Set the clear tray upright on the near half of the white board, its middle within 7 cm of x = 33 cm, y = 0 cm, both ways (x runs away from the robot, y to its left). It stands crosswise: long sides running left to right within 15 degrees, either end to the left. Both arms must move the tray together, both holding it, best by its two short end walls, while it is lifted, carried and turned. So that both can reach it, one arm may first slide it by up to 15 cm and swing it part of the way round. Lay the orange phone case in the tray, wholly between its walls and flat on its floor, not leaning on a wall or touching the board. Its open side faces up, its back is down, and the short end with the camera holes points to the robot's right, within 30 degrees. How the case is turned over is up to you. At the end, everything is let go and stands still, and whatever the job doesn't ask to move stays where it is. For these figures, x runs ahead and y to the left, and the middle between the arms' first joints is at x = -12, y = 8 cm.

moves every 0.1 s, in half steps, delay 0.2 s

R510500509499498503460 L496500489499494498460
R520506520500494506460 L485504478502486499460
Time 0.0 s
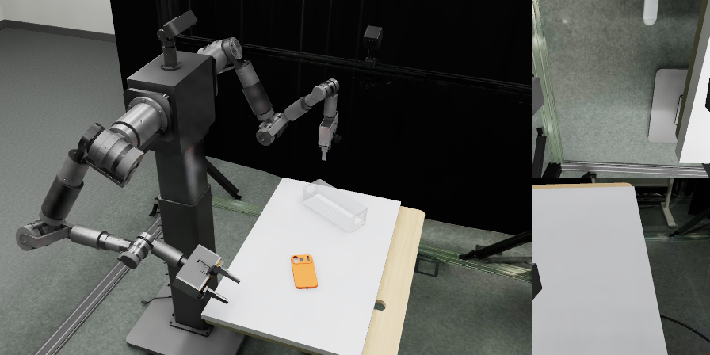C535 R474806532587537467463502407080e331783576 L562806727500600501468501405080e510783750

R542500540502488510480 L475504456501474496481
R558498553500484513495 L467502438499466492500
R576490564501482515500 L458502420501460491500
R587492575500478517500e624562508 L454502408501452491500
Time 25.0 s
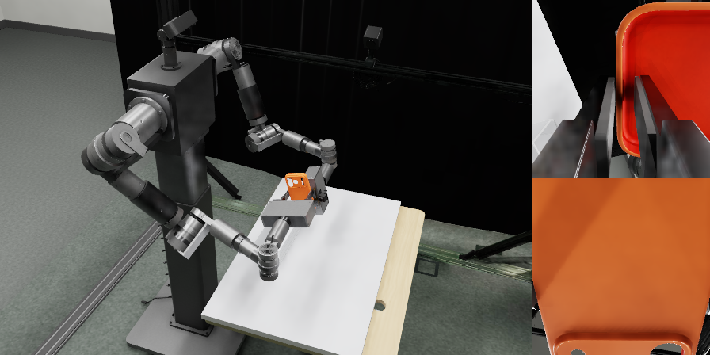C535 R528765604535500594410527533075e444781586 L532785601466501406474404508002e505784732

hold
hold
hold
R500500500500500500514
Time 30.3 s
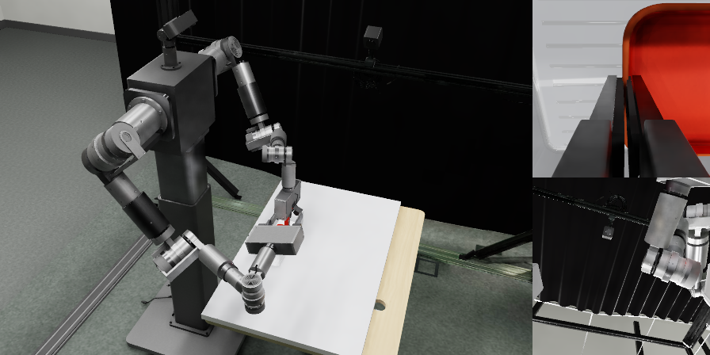C535 R516766574535500594410527533079e439784560 L519828634500600497461498408001e508772712

hold
L500502500501500497516
L500500500501500497516
L498500501500500500505
hold
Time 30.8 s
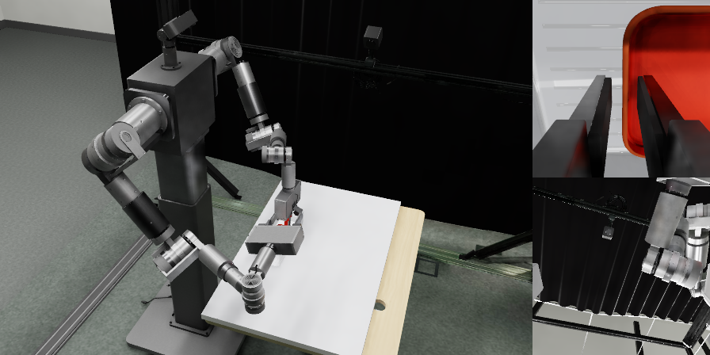C535 R516766574535500594410527533079e439784560 L519828634501600498461498408017e508772712

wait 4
L500488500
L500478500
L499450498e494494483
L501424497e498484477
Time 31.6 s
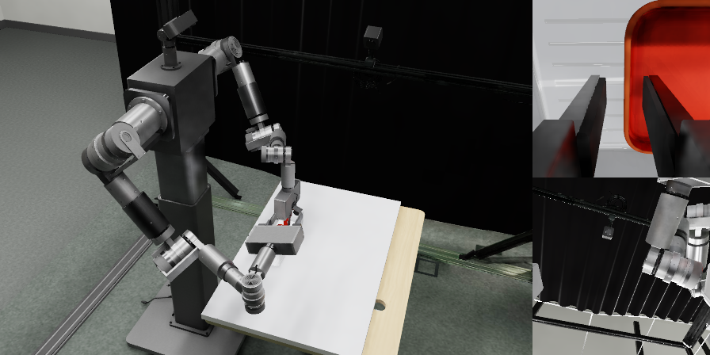C535 R516766574535500594410527533079e439784560 L518827635501600498461499408017e508771711

L497406492
L500398494
L502420493
L502444493
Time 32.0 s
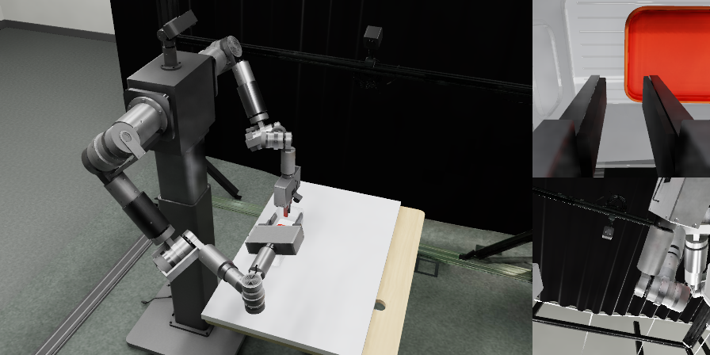C535 R516766574535500594410527533079e439784560 L518808635501600499461499408017e508768707

L499472498
L501492497e514490503
Le513492506
L505498502
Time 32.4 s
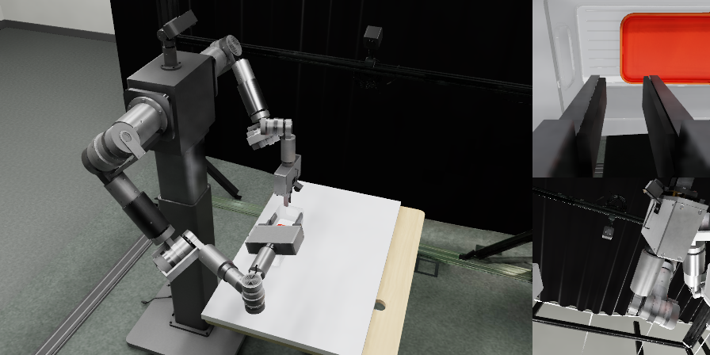C535 R516766574535500594410527533079e439784560 L518801634500600498461498408017e510764704

hold
hold
hold
hold
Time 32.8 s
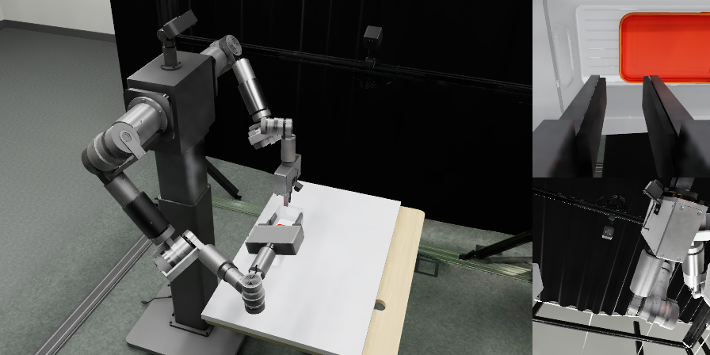C535 R516766574535500594410527533079e439784560 L518801634501600498461498408017e511763704

hold
hold
hold
hold
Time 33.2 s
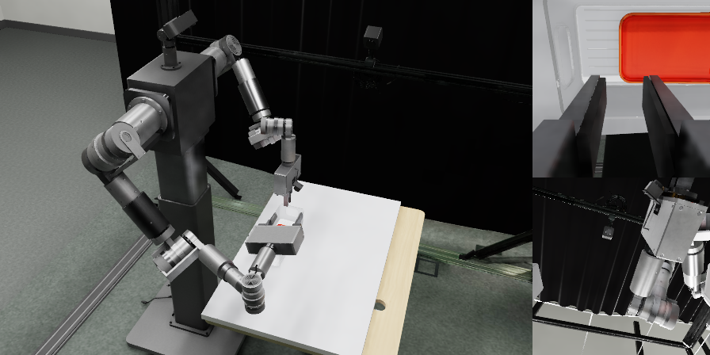C535 R516766574535500594410527533079e439784560 L518801634501600498461498408017e511763704

hold
hold
hold
hold
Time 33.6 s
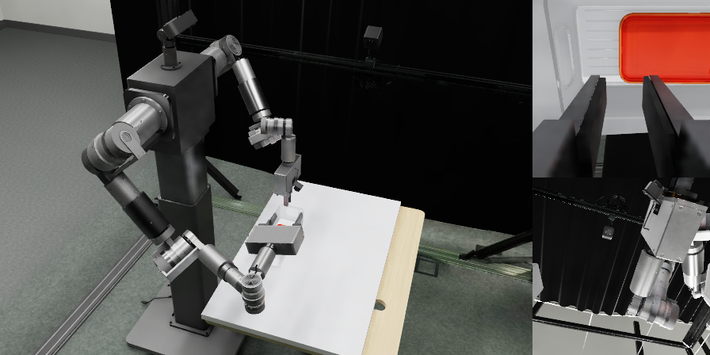C535 R516766574535500594410527533079e439784560 L518801634501600498461498408017e511763704

hold
hold
hold
hold
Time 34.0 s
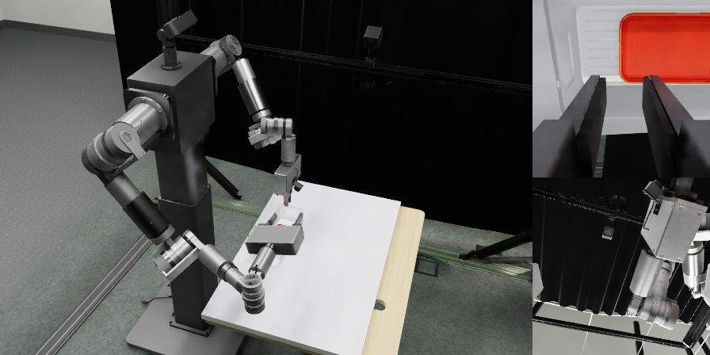C535 R516766574535500594410527533079e439784560 L518801634501600498461498408017e511763704

done
